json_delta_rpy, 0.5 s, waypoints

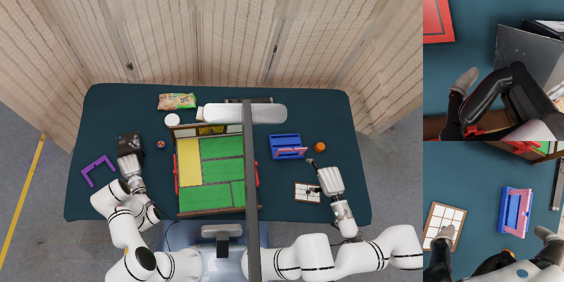R 314 -376 182, 47 27 -84, 84 15 52, 103, tips 13 67 146, 6 162 148, -8 77 94, -25 82 77, -43 75 77. L 410 365 63, 35 -16 -92, 90 32 28, 46, tips 22 91 124, 44 130 144, 34 76 79, 51 74 70, 61 80 51. Camera 15 45 1238, 40 -2 -92, -3 -100 1

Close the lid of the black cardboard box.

{"left": {"position": {"x": 1.2, "y": 0.6, "z": -18.9}, "rotation": {"roll": -0.5, "pitch": 1.5, "yaw": 0.5}, "grip": 0.52, "thumb": {"thumb_x": -0.3, "thumb_y": 0.6, "thumb_z": -0.8}, "index": {"index_x": 0.0, "index_y": -0.5, "index_z": -0.1}}}
